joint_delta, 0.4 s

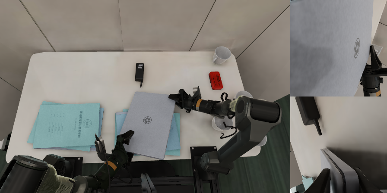R joints -12 109 -29 -79 -53 110, 312 -188 68, 45 73 -51, -32 -40 -86, 21. L joints -110 97 -22 -85 -56 -89, 98 18 111, 69 -53 -49, 59 3 81, 100. Camera -8 1 864, 38 -6 -92, -4 -100 5

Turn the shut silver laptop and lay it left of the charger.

R499500500497500495490 L499499499505488492500
